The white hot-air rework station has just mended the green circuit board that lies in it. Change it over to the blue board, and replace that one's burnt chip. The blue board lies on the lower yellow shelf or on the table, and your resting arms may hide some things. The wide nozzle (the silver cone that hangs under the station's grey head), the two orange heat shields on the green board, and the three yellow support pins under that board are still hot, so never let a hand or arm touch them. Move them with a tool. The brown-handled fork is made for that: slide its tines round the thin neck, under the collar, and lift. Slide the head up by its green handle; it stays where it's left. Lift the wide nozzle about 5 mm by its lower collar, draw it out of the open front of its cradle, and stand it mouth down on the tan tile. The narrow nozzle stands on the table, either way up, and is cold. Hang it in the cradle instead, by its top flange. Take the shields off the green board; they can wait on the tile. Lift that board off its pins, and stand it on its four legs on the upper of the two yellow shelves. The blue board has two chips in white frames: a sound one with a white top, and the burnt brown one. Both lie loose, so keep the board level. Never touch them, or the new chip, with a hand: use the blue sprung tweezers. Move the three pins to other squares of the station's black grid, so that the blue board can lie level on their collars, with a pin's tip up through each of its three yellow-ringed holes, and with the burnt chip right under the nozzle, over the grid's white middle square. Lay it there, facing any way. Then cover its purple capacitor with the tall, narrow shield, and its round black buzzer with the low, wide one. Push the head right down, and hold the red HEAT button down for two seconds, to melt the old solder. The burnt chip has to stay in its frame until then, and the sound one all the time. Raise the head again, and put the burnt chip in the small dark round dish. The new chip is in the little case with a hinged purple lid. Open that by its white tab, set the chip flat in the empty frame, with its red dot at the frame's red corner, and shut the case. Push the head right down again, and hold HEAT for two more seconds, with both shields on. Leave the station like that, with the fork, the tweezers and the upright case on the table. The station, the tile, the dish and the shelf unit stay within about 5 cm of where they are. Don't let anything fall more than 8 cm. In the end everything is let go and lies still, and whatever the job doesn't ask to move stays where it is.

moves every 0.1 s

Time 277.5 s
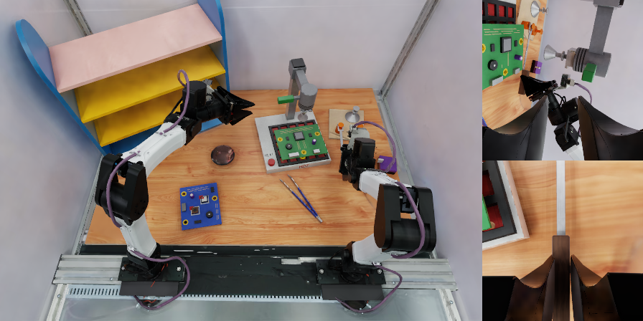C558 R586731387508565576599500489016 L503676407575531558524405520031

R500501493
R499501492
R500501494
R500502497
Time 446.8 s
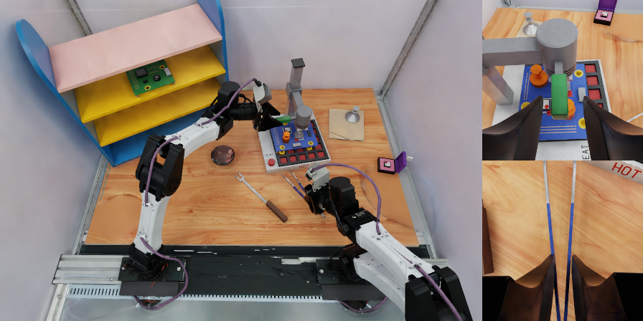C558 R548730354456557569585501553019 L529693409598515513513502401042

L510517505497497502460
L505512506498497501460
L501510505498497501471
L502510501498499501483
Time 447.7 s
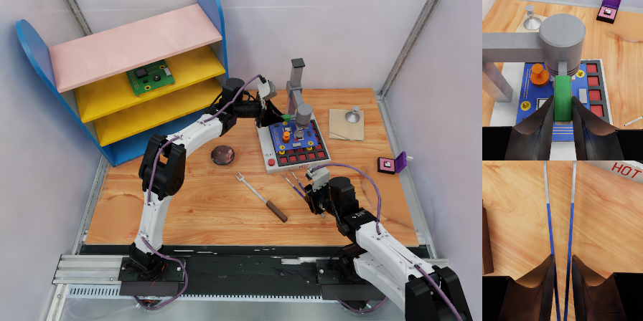C558 R548730354456557569585501553019 L530692410597520515516498401018

L496426492
L498437494501500498490
L499451497500500498490
L499457497
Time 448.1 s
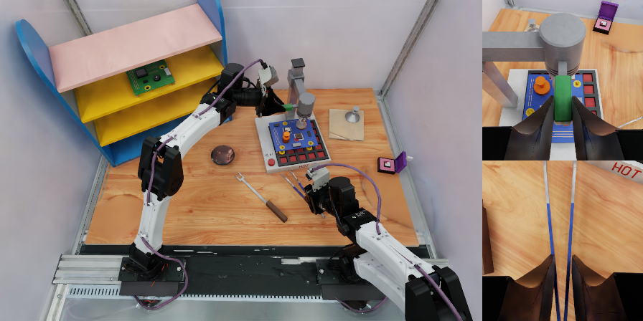C558 R548730354456557569585501553019 L530678410597521515516497401018

L500459497
L500461498502500497490
L501464499503500497490
L501475499502500497490
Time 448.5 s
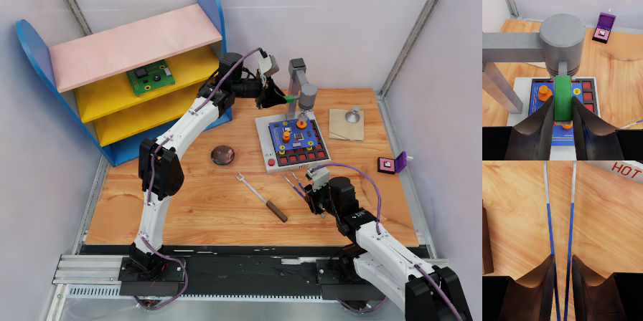C558 R548730354456557569585501553019 L530669410597520515516498401018

L501482500502500497490
L500484498504500495490
L499485496506500494490
L499492495505500495490
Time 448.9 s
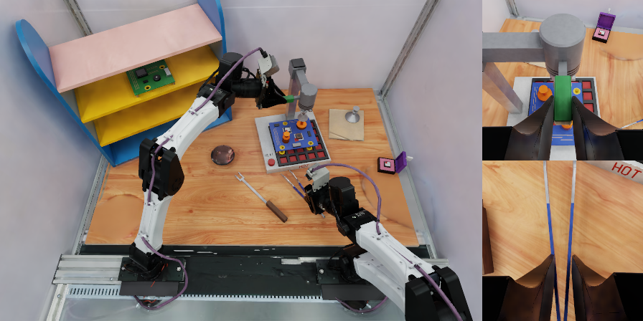C558 R548730354456557569585501553019 L530669410597519516516499401018

L499498495503500496490
L500502498
L502507501499500500490
L502506501
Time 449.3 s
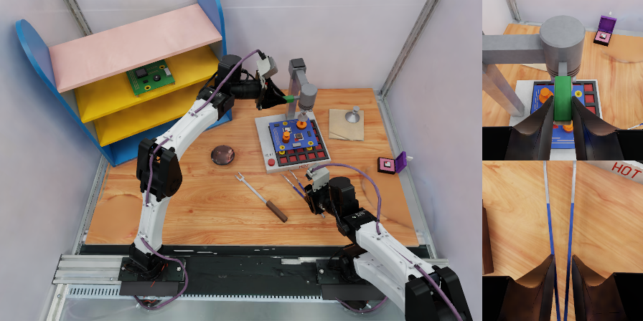C558 R548730354456557569585501553019 L530670410597517516516500401018

L501506501
L501506501
L502506501
L502506501
L502505501
L501505501
L501505501
L501505501
L501505501
L501505501
L501505501
L501505501
R504490507498507499500 L501505501500500500525
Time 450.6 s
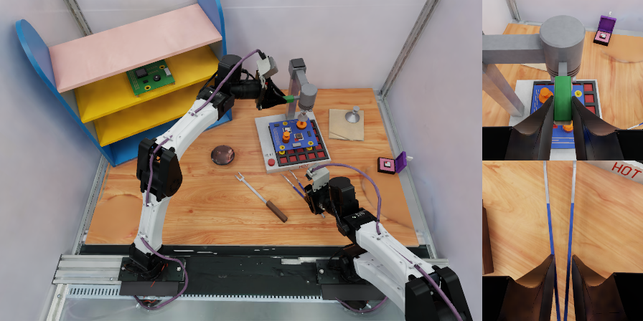C558 R548730354456557569585501553019 L530670410597517516516500401018

R509479513495514498500 L500504501500500500525
R512468520494521498500 L500504501500500500523
R513455528495524498500
R514453529495526498500 L482487495
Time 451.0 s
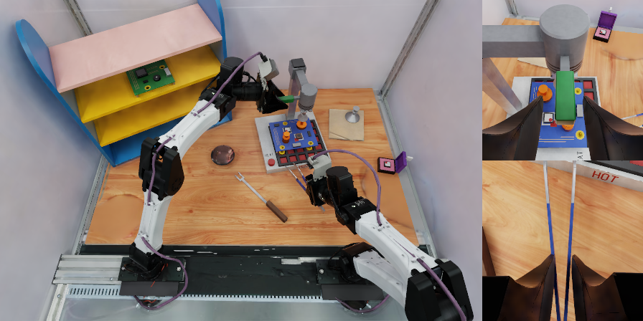C558 R550722359466562571591503541019 L531673411597518515516498401042

R516455528494527498500 L467481491503501499500
R512456530495524498500 L456476488504500498500
R508456533497521499500 L450461488508498496500
R506462546500517499500 L448455487511494495500
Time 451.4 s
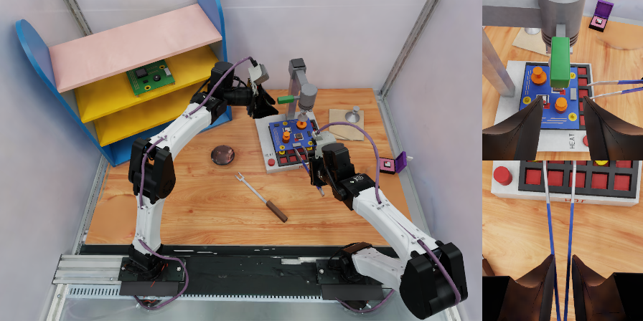C558 R551710369481566573597503523019 L522675408596521516518494402042

R505469556503514500500 L452458484513492496500
R504488553500509499500 L449468472510490497500
R502502545498506499500 L444475465506486498500
R501506531498504499500 L433481458504483498500
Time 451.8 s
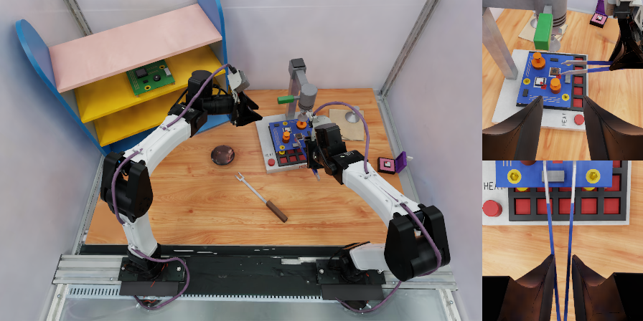C558 R551712381487571569599503516019 L508672397595520524525496403042

R499506521499502499500 L428479455504481498500
R500496515 L426481453503481499500
R500488514505502500500 L427486452501481500500
R501483514506502501500 L432491455500482501500
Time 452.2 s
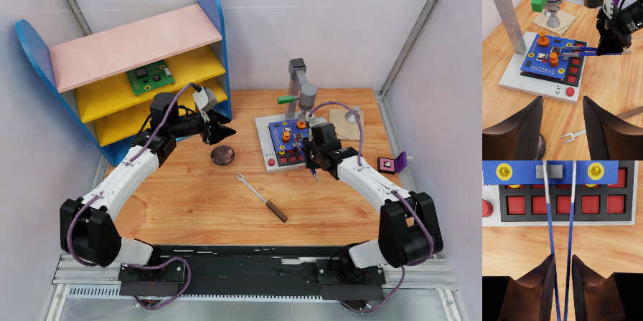C558 R551716382488575566599502515019 L487667381590518540541498409042

R501483514506502501500 L436500456498483501500
R500483513506502501500 L448503463497486501500
R500483513506502500500 L457505469497489501500
R500485512506501500500 L470504480497492500500
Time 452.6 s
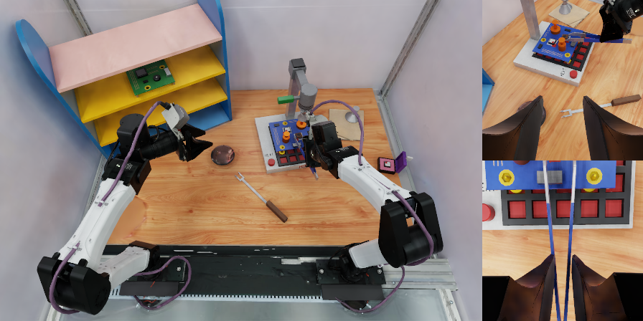C558 R551714384488573567599502515019 L472663369584516552552500415042

R500489509504501501500 L477505487497493500500
R501494505 L488503496497496501500
R502499502 L494500502498498501500
L497499503
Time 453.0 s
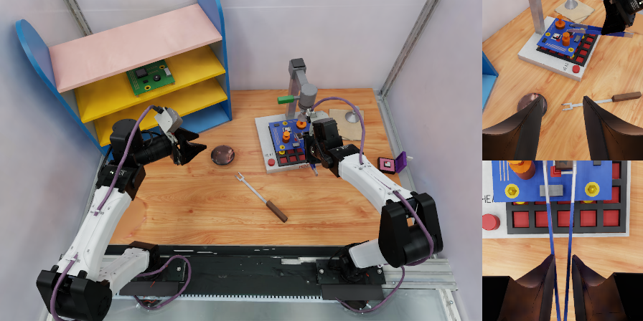C558 R551712386488571570599503515019 L469664368582517554555499417042

L497497503
L496494501
L496491500
L496491500
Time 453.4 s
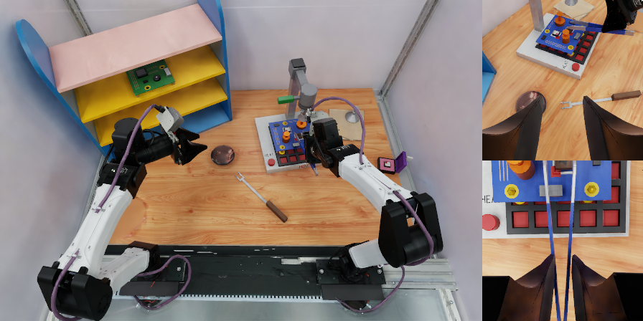C558 R551712386488571570599503515019 L469666369582518554555497417042

L496491500
L496492500
L497495500
L498498499
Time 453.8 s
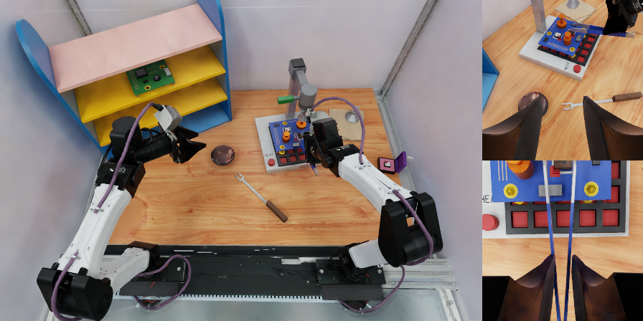C558 R551712386488571570599502515019 L468664369582518555556498417042

L499498499
L499498499
hold
hold
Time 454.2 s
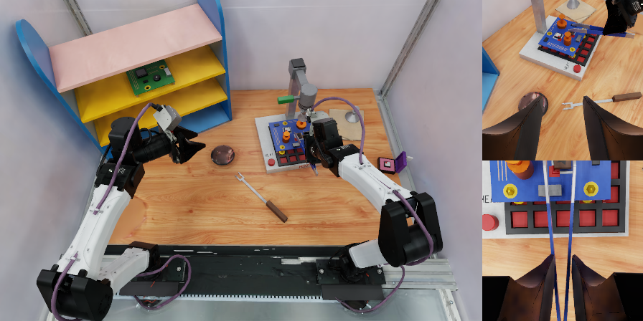C558 R551712386488571570599502514019 L468663368582517555556498417042

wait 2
R500504503498500499500
R501507506497501499500
R501507506497501499500
R501505502
hold
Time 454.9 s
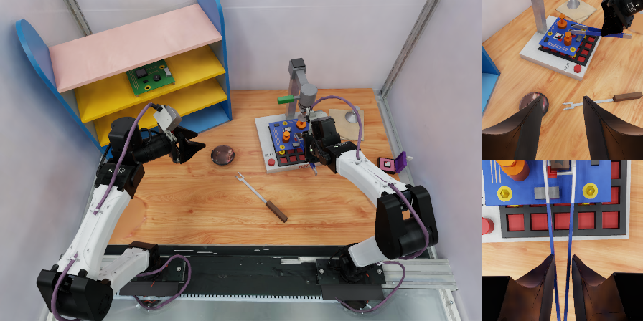C558 R551714387489573568599502514019 L468663368582517555556499417042

R500498499
R500498499
R500498499
R500498499
R500499498
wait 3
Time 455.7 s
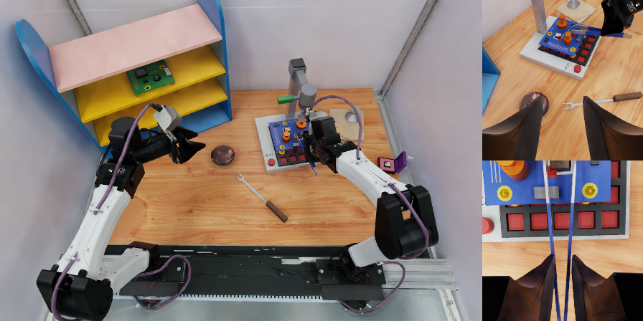C558 R551714387490573568599502513019 L468663368582517555556499417042

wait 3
R500502500
R500505500499500500500
R500505500
R500505500
R500505500
R500505500
R500505500
R500505500
R500505500
R500504500
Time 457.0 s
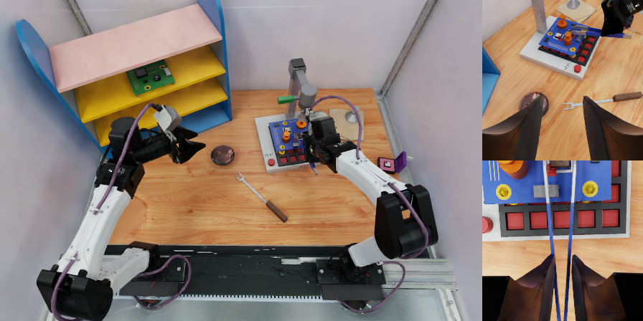C558 R551715387490574567599502513019 L468663368582517555556499417042

R500503500
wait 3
R500502500
R500504500499500500500
R500504500
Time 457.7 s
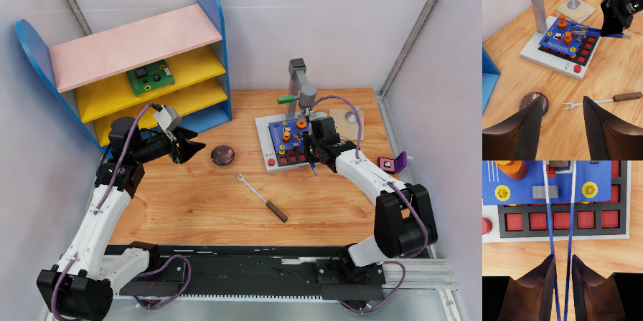C558 R552715388490574567599502513019 L468663368582517555556499417042

R500504499
R500502499
hold
hold
R500501499500500500491
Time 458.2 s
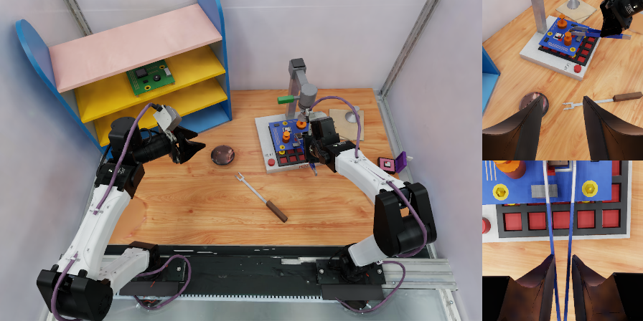C558 R552716388490574566599502513019 L468663368582517555556499417042

R501500499500500500491
R501501499500500500492
R501501499500500500494
R500501499500500500494
R500501499500500500494
R500491499502500501504
R500482499505500501500
R500482499505500501490
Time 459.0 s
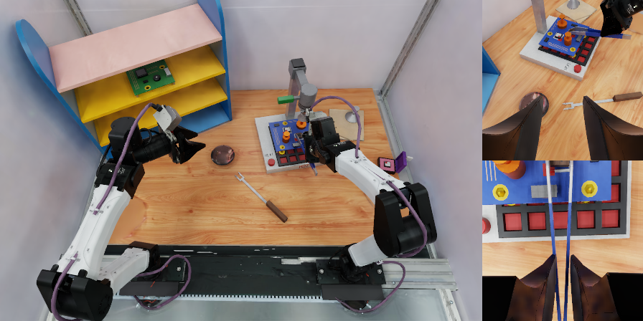C558 R552715388490574567599502513016 L468663368582517555556499417042

R500483499505500501490
R500488499503500501504
R500493499
R500494499
